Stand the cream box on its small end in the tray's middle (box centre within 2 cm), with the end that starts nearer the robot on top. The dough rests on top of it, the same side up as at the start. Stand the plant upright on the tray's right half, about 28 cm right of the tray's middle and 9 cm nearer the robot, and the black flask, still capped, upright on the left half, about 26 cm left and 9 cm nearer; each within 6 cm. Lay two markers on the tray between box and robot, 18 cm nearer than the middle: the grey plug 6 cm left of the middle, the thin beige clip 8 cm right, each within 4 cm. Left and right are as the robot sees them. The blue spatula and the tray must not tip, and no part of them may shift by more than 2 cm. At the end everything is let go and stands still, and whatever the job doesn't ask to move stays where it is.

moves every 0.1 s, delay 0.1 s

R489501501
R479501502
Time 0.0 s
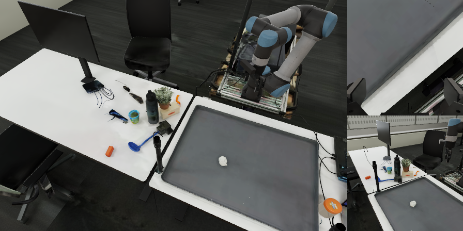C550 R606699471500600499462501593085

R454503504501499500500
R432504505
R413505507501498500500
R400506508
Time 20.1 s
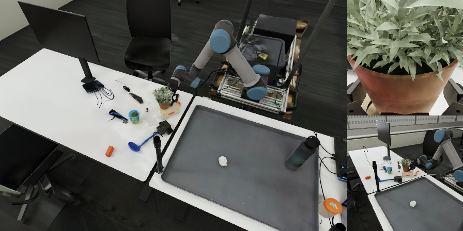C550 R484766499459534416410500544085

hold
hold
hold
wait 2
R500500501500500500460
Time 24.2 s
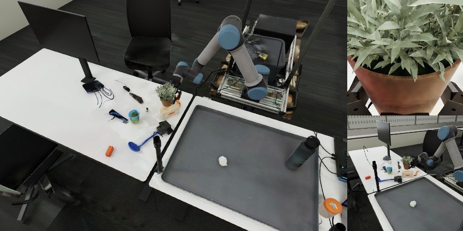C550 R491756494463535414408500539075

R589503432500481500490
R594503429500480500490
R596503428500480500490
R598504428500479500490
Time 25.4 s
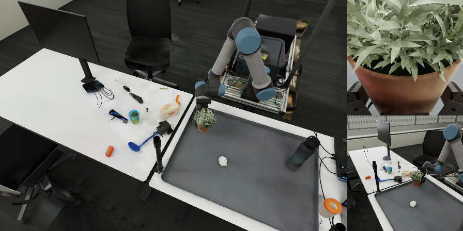C550 R548768450503534406400500497075

R507535495
R504525497
R502515498500500499514
R501509499500500499510
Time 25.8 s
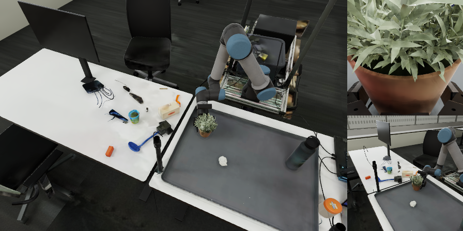C550 R550777448504534406400500496075

R501505499500500499510
R500503499500500500510
R500502499500500500507
R500502499
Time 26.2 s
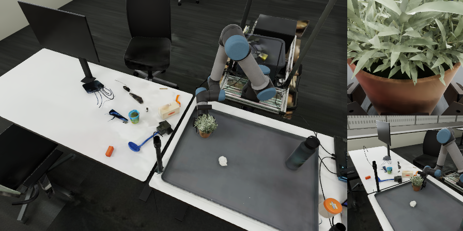C550 R551778448504534406400500496085

hold
hold
hold
hold
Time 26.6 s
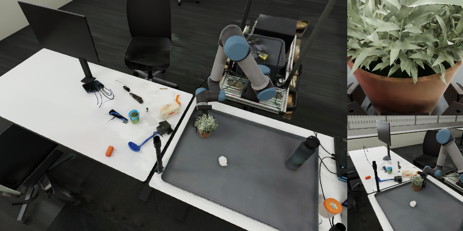C550 R551778448504534406400500496085

hold
R500496509
R499491518502500500500
R498481538504500500500
R497472555506500500500
R486464568510509500500
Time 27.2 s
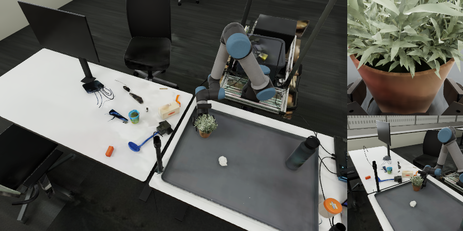C550 R550777452504536407400500496085

R476458576513519500500
R462458578516532498500
R450460579519542497500
R440467580519550495500
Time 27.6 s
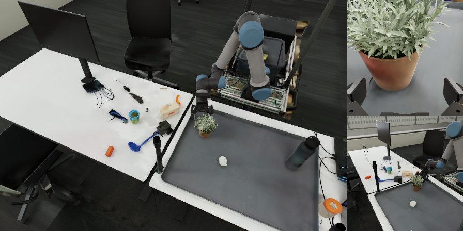C550 R545768469493545411400501508085

R434473581519555494500
R431482582517558492500
R430489583515560491500
R436496576512555492500
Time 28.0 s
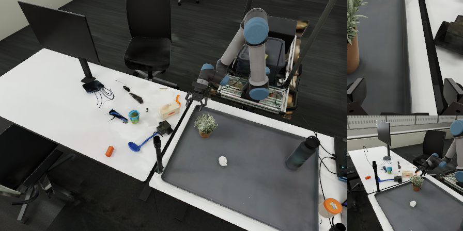C550 R530762487462560430413501549085

R442501568510550492500
R455503554507539494500
R466504540505529495500
R479503526503519497500
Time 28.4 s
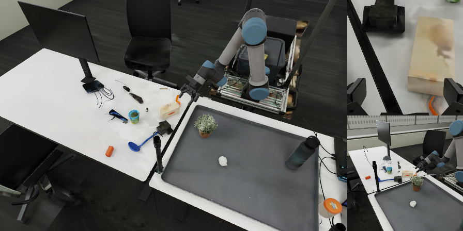C550 R515762505441570459443500582085

R488502515501511499500
R494501508501506499500
R497500504
R498500502
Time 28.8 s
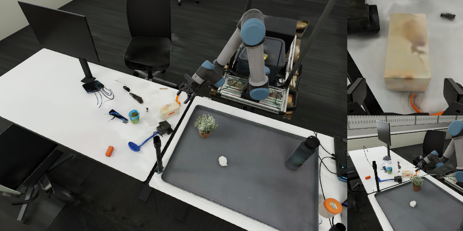C550 R512763509439571465451500587085

hold
hold
hold
hold
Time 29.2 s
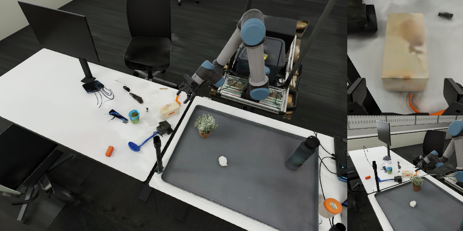C550 R512763509439571466451500587085

hold
R494506496
R487513493
R477525487
R469535482500501501500
R467538481
R469537482
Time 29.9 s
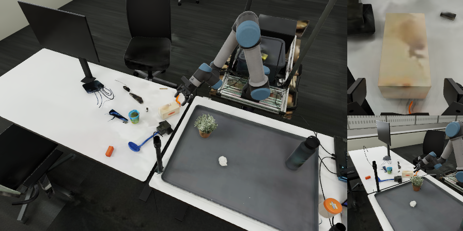C550 R507768507438571466451500587085

R475531485
R480525488
R487517492
R492511495
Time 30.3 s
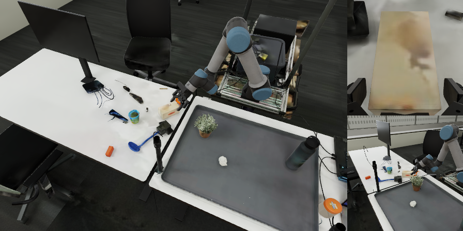C550 R500775503438571466452499588085

R496506498
R498504499
R499502500
hold
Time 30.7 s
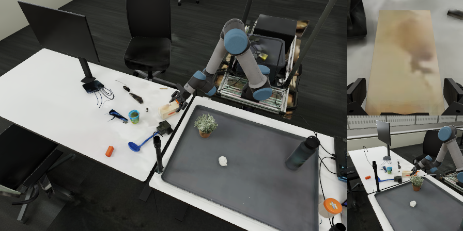C550 R499777502438571466452499588085

hold
hold
hold
R501499500500500500460
R501499500500500500460
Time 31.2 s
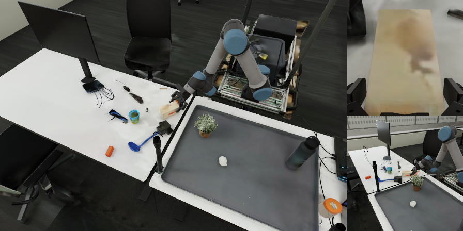C550 R499778502438571466452500588085

R501499500500500500460
hold
R501499500500500500460
R500499500500500500460
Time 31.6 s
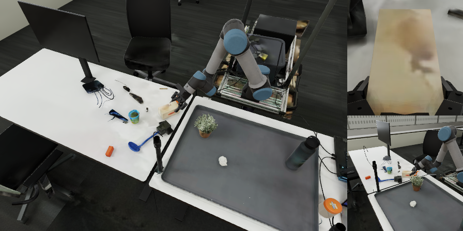C550 R499778502438571466452500588066

R500499500500500500460
R500499500500500500460
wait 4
R500492500
R500483500
R500467500
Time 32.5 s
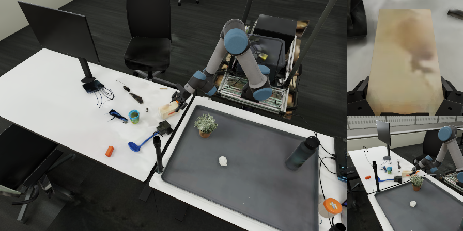C550 R499777502438571466452500588066

R500455500
R500455500
R500458500
R500471500
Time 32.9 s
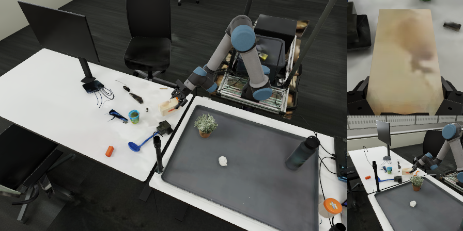C550 R499768502438571466452500588066

R500481500
R499490500
R499495500
R499497500
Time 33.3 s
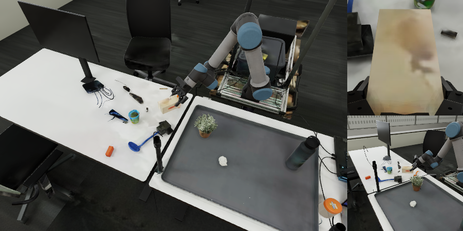C550 R499762502438571466452500588066

R499498500
R499498500
hold
hold
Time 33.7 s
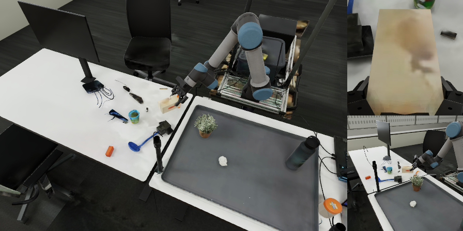C550 R499762502438571466452500588066

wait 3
R505493496501500498490
R510485491502500496490
R521466480504500492490
R532450470506500488490
R541435461508499485490
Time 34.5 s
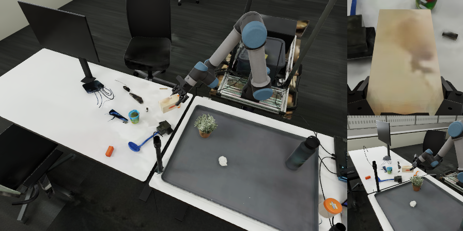C550 R501758500440573467452500588066

R548426455509499483490
R552420451510499481490
R555418449511499481490
R560421446513500479490
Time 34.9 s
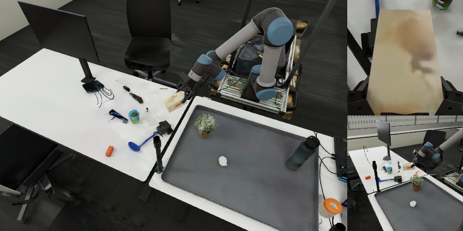C550 R511742490451583472452500587066

R564424444514500477490
R569432440516500474490
R573439436517499472490
R577450432518499469490
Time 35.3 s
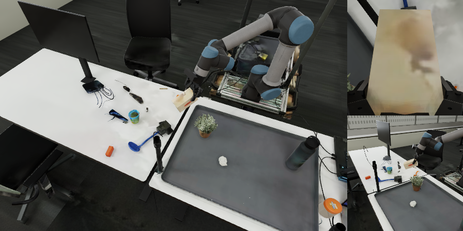C550 R525724476468593482451500587066

R580459430519499467490
R582470427521499465490
R584478426522499463490
R584485425523499463490
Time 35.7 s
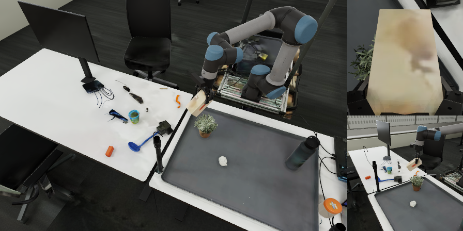C550 R545712457498600498451501587066

R585490424523499463490
R584499424522499464490
R584507424522499465490
R582521426520499468490
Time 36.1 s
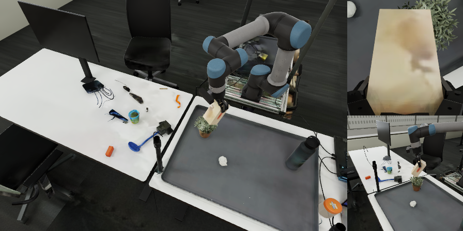C550 R565710438528595516450501587065

R579532427518499471490
R574547431515499475490
R570559435513499479490
R565569439511500483490
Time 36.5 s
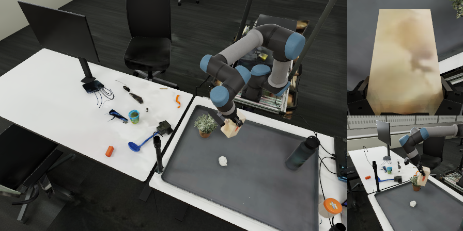C550 R583718421549582528450501586065

R561577443510500485490
R553584451508500488490
R546589457507500490490
R534583469505500493490
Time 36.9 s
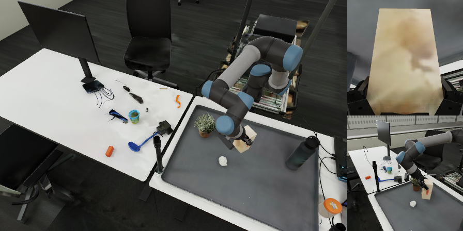C550 R595733409557575533450500586065

R524575480503500495490
R515562489502500497490
R509551495
R505537498
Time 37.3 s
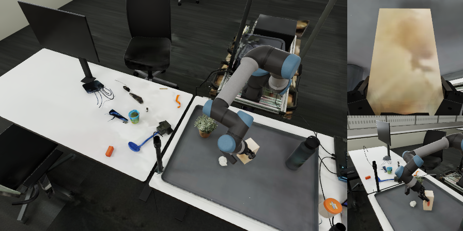C550 R601752402561571535450500586065

R504526500
R503517501501500499520
R503511501501500499520
R502508501501500499520
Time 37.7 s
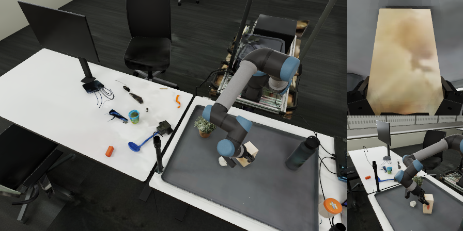C550 R602757402561571535450501586065

R502506501501500499520
R502505501501500499514
R502505501
R502504501
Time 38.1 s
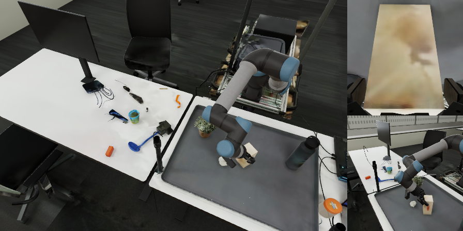C550 R602758402561571535450500586085

R501502501
hold
hold
hold
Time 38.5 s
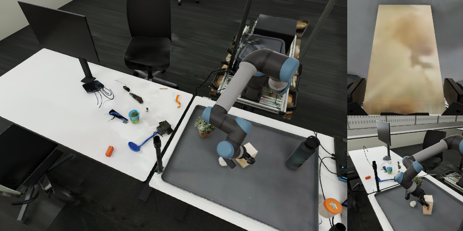C550 R602759402561570536450500586085

hold
R490498494499500502500
R481497489
R459495477497498506500
R440494467495496508500
R437500473491481512500
R440506482487467515500
